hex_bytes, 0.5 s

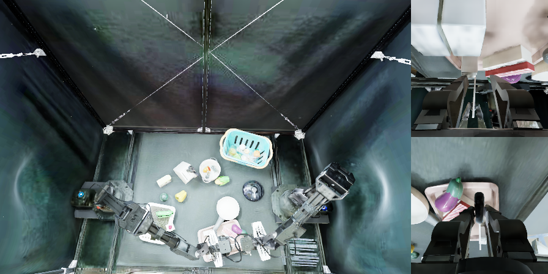R 227 1150 17, -37 93 -4, 17 3 -99, 10. L 136 1194 9, 77 61 19, -24 0 97, 30. Camera 1244, 2 90 44, 100 -2 0

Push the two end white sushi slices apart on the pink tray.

88F7FD77A7FE806808FFF8278465D7805813808821
